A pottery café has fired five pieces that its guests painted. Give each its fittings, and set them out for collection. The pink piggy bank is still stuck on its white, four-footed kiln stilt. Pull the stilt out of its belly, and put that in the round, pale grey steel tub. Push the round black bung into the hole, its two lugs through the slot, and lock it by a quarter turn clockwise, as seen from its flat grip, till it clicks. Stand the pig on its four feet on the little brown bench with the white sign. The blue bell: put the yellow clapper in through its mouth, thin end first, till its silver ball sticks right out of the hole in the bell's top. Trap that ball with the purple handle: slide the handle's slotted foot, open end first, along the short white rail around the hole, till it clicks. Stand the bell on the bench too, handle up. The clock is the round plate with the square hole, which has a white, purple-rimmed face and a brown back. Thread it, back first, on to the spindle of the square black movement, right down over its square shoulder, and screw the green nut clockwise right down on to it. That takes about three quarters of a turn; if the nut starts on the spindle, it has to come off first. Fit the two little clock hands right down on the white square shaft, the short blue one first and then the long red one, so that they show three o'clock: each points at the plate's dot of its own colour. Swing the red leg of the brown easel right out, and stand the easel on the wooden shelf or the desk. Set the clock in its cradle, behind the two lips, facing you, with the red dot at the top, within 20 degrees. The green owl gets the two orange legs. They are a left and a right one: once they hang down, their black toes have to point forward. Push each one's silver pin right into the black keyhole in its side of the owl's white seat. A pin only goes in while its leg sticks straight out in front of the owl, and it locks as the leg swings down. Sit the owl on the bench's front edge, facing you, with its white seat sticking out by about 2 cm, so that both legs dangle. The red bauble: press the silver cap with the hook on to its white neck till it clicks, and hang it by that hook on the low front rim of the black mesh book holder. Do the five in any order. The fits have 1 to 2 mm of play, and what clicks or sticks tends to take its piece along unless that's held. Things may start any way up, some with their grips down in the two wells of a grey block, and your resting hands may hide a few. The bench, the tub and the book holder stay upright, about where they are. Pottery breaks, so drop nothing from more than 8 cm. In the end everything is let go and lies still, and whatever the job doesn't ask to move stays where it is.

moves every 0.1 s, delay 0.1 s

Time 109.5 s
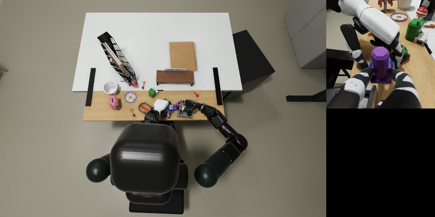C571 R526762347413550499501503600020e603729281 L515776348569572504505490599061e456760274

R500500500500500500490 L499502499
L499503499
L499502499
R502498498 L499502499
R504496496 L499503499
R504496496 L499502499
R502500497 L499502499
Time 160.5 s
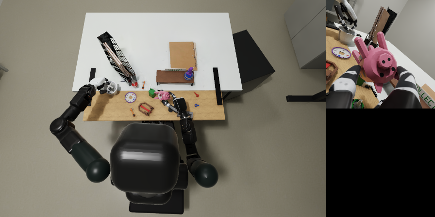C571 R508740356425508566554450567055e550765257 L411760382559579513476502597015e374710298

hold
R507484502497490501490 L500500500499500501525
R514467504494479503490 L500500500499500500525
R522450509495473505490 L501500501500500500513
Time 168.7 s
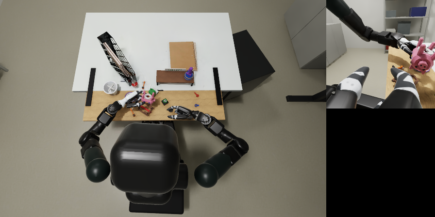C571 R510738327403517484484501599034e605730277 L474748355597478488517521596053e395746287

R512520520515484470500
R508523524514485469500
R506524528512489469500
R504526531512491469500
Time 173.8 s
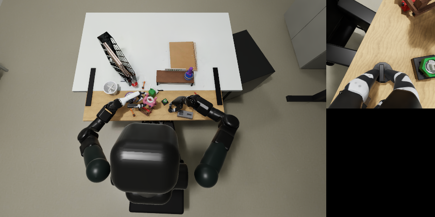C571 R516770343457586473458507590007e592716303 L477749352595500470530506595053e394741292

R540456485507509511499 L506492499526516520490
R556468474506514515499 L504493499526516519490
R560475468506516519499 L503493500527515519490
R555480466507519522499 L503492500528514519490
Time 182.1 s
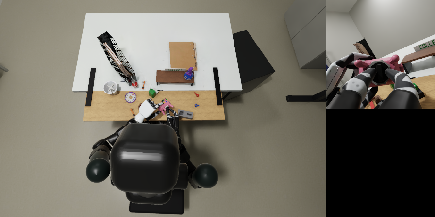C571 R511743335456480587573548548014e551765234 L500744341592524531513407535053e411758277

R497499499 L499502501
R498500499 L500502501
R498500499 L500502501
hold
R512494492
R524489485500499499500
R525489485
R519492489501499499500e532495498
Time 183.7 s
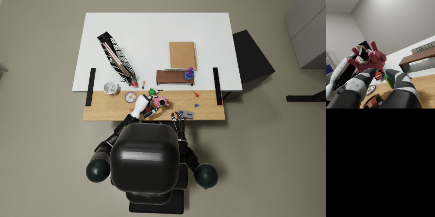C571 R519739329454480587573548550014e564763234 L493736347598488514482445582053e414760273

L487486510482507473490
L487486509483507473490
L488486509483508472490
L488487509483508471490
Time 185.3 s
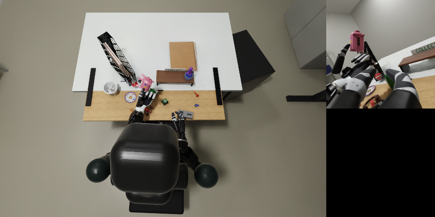C571 R519739329454480587573548549014e566763235 L478720363506415553534551579053e441764269

L501492513482508471490e514496509
L501492514482507472490e509495513
L504494515482508475490
L506496517481509475490
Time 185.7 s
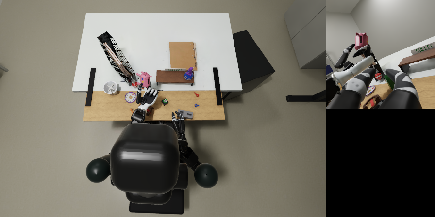C571 R519739329454480587573548549014e566763235 L478721369484438577562554557053e449763271

L509499520481510474490
L510501522480509474490e507489525
L513505525479510475490e501488530
L517507527480511478490
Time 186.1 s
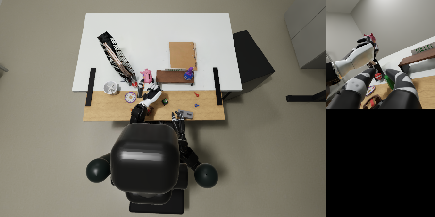C571 R519739329454480587573548549014e566763235 L483724378480480596589537527053e455758279

L520513532480512478490
L523517536479512477490
L527522537482511482490e498478537
L527523538485510487490e493477538
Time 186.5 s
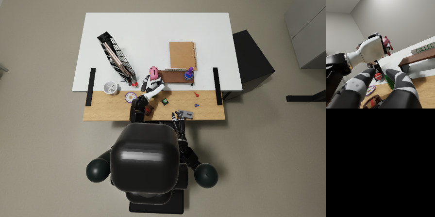C571 R519739329454480587573548549015e566763235 L491732388494511599599516505053e457753289

L521525530489508494490
L515522523494505498490
L509518513497503499490
L504515506
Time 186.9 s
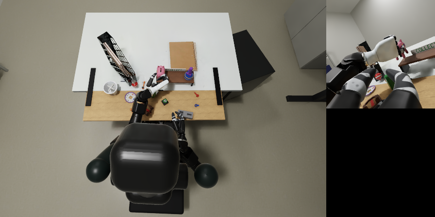C571 R519739329454480587573548549015e566763235 L500745398506527596599508492053e457746299

L499508503
L498501501e493501502
L498497501e493500502
L497498501
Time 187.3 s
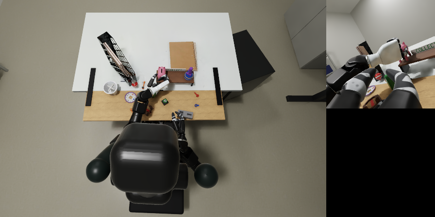C571 R519739329454480587573548549015e566763235 L500747398506527596599507492053e456746300

L497498501
L498498501
L499499501
hold
hold
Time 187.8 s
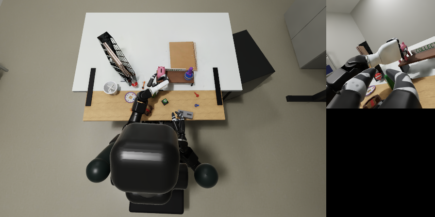C571 R519739329454480587573548549015e566763235 L500747399505527596599507492053e455746300

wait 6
L500497502503499501490
L500495504506498502490
L501499503504499502490
L501504500
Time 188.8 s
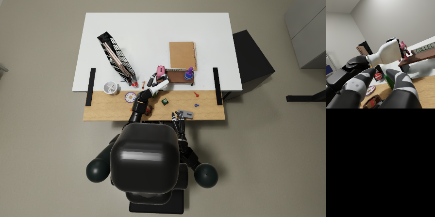C571 R519739329454480587573548549015e566763235 L500746400504523597600508495053e455746300

L500506499
L500505499e493501501
L500505500e492501502
L499506500
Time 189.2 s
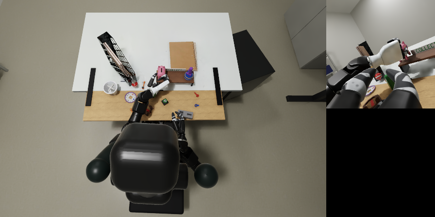C571 R519739329454480587573548549015e566763235 L500747400504522598600508494053e454746300

L499506500
L499504500
hold
hold
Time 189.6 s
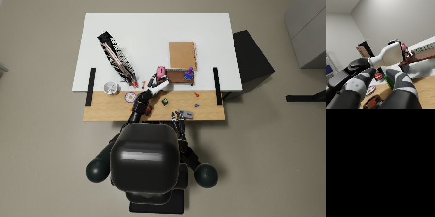C571 R519739329454480587573548549015e566763235 L500749400503522597599509495053e453746300

hold
L500500500500500499525
L500500500500500499525
L500500500500500500519
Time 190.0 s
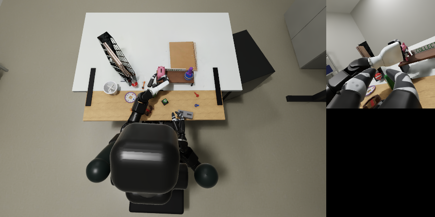C571 R519739329454480587573548549015e566763235 L500749400504522598599509494058e453746300

L501501499499500500505
hold
hold
hold
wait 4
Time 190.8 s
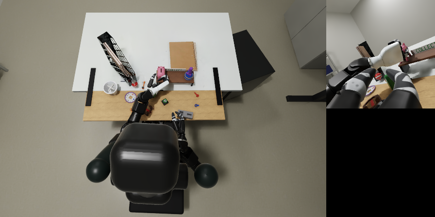C571 R519739329454480587573548549015e566763235 L500749400504522597599509494065e453746300

L504480496501499501500
L507460492503498502500
L486456489512491510500
L463465488520483517500
L452475485522480519500
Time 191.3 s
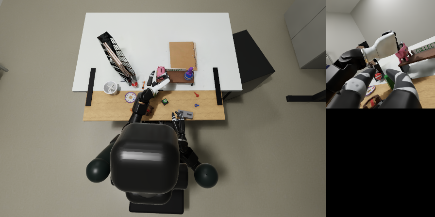C571 R519739329454480587573548549015e566763235 L496734397492510599598518506065e453747298

L450482484520481520500
L456477480521482521466
L460472476522483521466
L467470471523485521488e490514478
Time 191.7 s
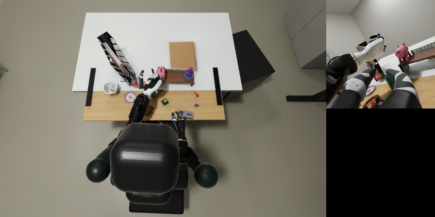C571 R519739329454480587573548549015e566763235 L478723392467473591583537541044e447754291

L471469468523486522500e492513477
L479471464522487522500
L485470461522487523500
L493472458522489524500e488510480
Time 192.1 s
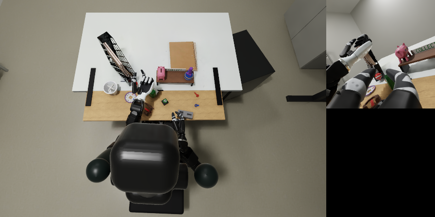C571 R519739329454480587573548549015e566763235 L466707377467430563556539573035e442759284

L498473456522490525500e490510479
L505479456520491525500
L509483456519492526500
L517489456519494529500
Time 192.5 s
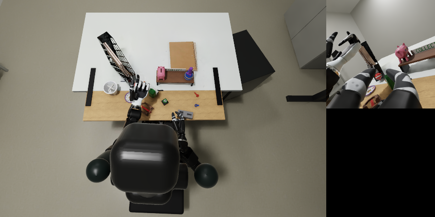C571 R519739329454480587573548549015e566763235 L467696359490406532531528591035e436761278

L520493457519494530500e481505483
L525502460517495531500e482504483
L526508463514495530500
L527516466513495532500
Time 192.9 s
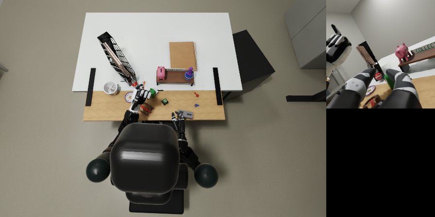C571 R519739329454480587573548549015e566763235 L475694344524403509515513598035e428763274

L529522469512496533500
L526531475510496534500
L524536478508496535500
L519543483506495535500
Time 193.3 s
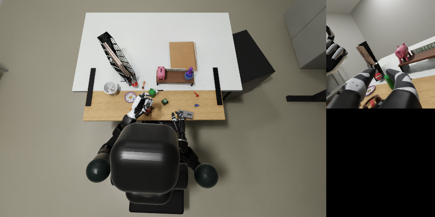C571 R519739329454480587573548549015e566763235 L486703333565424496505498600035e417761271

L515547486504495535500
L507552492502494536500
L502554495502494536500
L492555498499492535500
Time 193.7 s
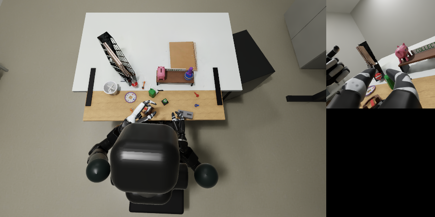C571 R519739329454480587573548549015e566763235 L491722329594465499498491600035e407759269

L484556500496490534500
L474552503491486530500e576532443
L468551504488483526500
L462545502489483524500
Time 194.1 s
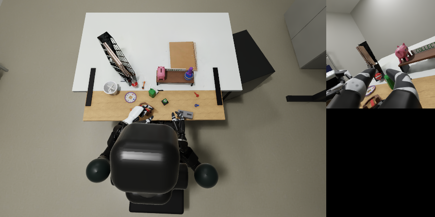C571 R519739329454480587573548549015e566763235 L483747330596522514487491599035e418765256

L456542501490484525500e519504482
L453534500491484522500
L453530498491484521500
L457521499492485518500e512501495
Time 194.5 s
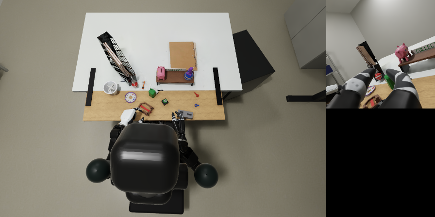C571 R519739329454480587573548549015e566763235 L466760331579553529470493595035e425766250

L464514501494487513500e517502498
L476509501496491508500
L483508500496493506500
L491506500497497503500e513501500
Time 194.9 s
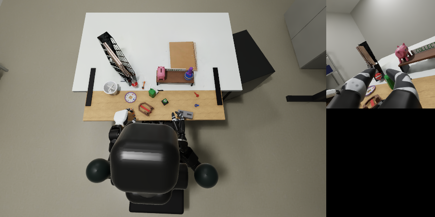C571 R519739329454480587573548549015e566763235 L452765332562569537456492589035e428767249

L498502500e513501499
hold
L502502499
L502502499
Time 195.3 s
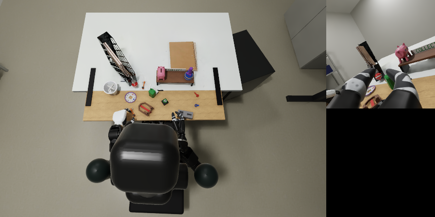C571 R519739329454480587573548549015e566763235 L450766333560571537455491589035e431767249

hold
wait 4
L501506502
L502511503
L503512503e522500493
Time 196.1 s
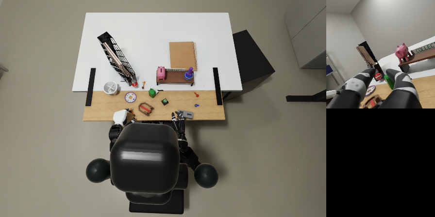C571 R519739329454480587573548549015e566763235 L451768333560571537454492589035e433767248

L503510502e528500493
L503505501
L502505501
L501506501501498500500
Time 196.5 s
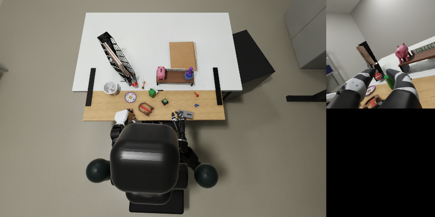C571 R519739329454480587573548549015e566763235 L452771334561571536455493589035e439767247

L501507501e512499495
L501507500e512499497
L501506501
L499503501
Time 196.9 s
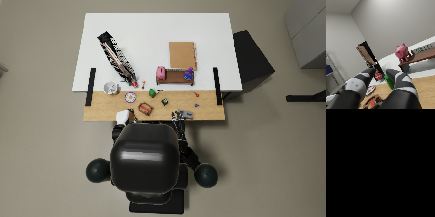C571 R519739329454480587573548549015e566763235 L453773334561570537455492589035e442767245

L498501500
L498500500
hold
L498500500
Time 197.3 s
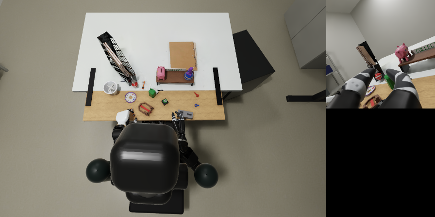C571 R519739329454480587573548549015e566763235 L453773334561570537454493589035e442767245

hold
hold
L499500500500500500466
L499500500500500500466
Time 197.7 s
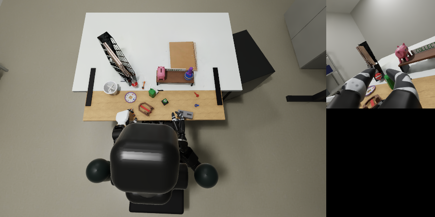C571 R519739329454480587573548549015e567763235 L453774334560570538454492588011e442767245

L500500500500500500495
L500500500500500500495
L500500500500500500495
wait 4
R497497504508497493509 L501480501501502499495
R493493508516493486509 L501460502502504498495
R493493512521490480507 L508457510508514491495
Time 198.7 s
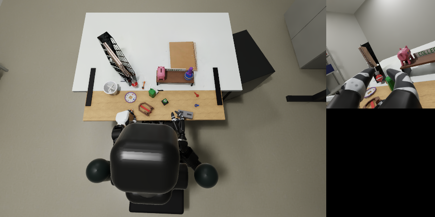C571 R518737330451476584573541555018e569762237 L453771333562571535455495589011e441767246

R493492515524489477505 L514464516513523485495
R494493516524489475500 L508477515511523484495
R494492517524489475500 L507483514509522482495
R494491517524489475500 L510483515506521479495
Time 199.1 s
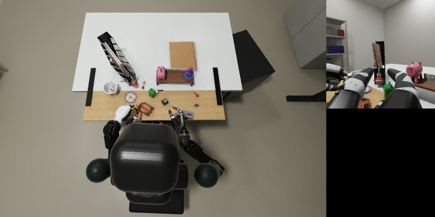C571 R514734334431471566570499572020e581758249 L462757336586547519484490598011e429766255

R494490517523489474500 L512483515503521478495
R494489517523490473500 L515482516500519476495e479491532
R495487518523491473500 L518481517497518474495e486490535
R495487518521492472500 L521482516492517474495
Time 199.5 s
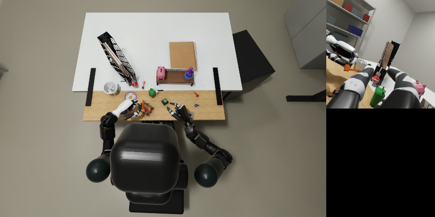C571 R510732339414482547550454574020e590750264 L468749340599512493509489599011e422764265

R495487518521493471500 L524480517489515473495
R495485517520494472500 L527477516485512473495
R495484516519495474500 L529476515482510473495
R493485514516497479500e505476527 L528475515478506474495
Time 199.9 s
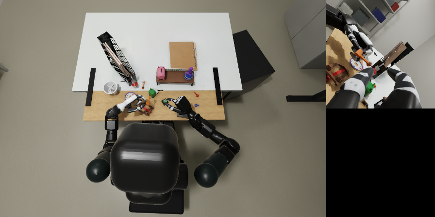C571 R507729344407507536518424562020e597739277 L476742346593472477525501597011e426762275

R491489515512498483500 L527474515476504476495e529499508
R486494511506499491500 L526476512475501479495e528501500
R484496509503500497500 L524480509475499483495
R488499504 L522482504479499486495
